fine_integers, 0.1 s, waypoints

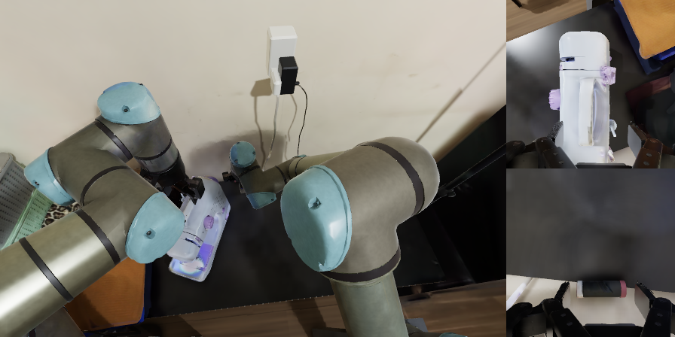R 597 47 25, 31 6 -95, -19 98 0, 71. L 382 191 308, 1 -1 -100, 33 94 0, 72. Camera 99 23 852, 55 -3 -84, -6 -100 0
59728,4678,2529,-2741,28041,486,7110,38242,19124,30828,5208,30894,-65,7219

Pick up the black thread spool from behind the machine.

59883,4648,2451,-2797,28024,496,7160,38194,19161,30757,5203,30854,-87,7226
